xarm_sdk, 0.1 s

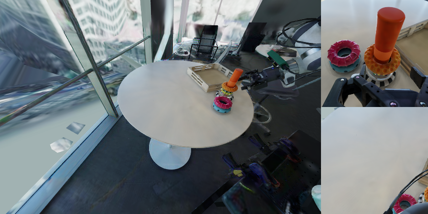R 534 -162 104, 54 60 -59, 75 -66 2, 88. Camera 279 510 466, 60 -34 -72, -47 -88 2
arm.set_servo_cartesian([533.9, -162.1, 104.3, 177.9, -53.9, 50.2])
arm.set_gripper_position(850)

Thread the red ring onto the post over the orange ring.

arm.set_servo_cartesian([497.8, -158.9, 120.8, 180.1, -54.6, 42.3])
